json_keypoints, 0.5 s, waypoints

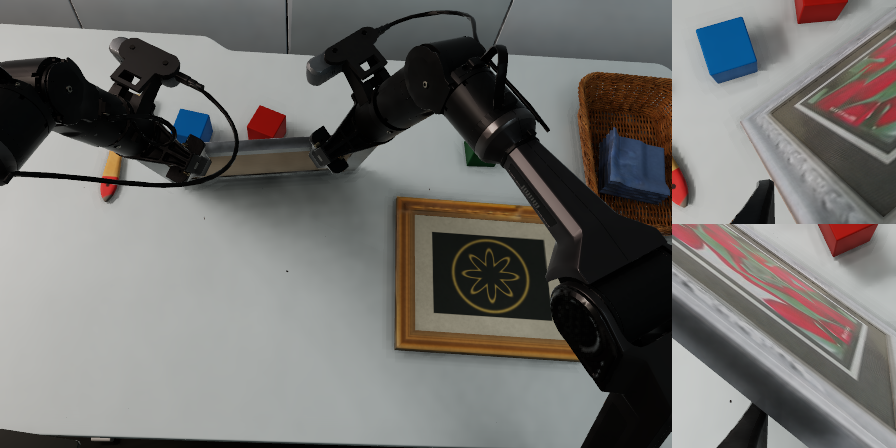R 417 -51 222, 25 35 -91, 68 -73 -9, 100. L 392 175 221, 30 -29 -91, -51 -85 10, 100. Camera 3 1 852, 42 -5 -91, 0 -100 6
{"right": {"points": [387.7, -92.0, 330.6, 376.4, -7.1, 227.4, 458.1, -94.0, 216.4]}, "left": {"points": [355.7, 208.9, 330.3, 361.7, 123.5, 227.0, 422.8, 225.9, 215.4]}}

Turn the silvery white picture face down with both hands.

{"right": {"points": [418.2, -106.6, 328.3, 398.1, -43.1, 211.9, 509.6, -81.0, 233.6]}, "left": {"points": [386.4, 225.0, 330.2, 379.6, 159.9, 213.3, 480.5, 219.8, 234.9]}}
